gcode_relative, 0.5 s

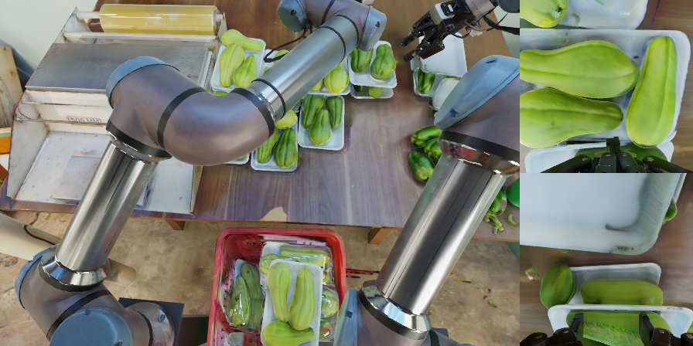R 817 -342 127, 1 60 -80, -100 2 0, 61. L 805 -160 136, 14 -32 -94, 99 3 13, 0. Camera 74 2 752, 44 8 -89, 9 -100 -5

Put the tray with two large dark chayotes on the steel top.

T1 G91 G1 X-0.4 Y0.1 Z-4.8 A0.0 B0.0 C0.0 S60.5
T2 G91 G1 X-0.4 Y-0.8 Z-4.6 A0.0 B0.0 C0.0 S0.1
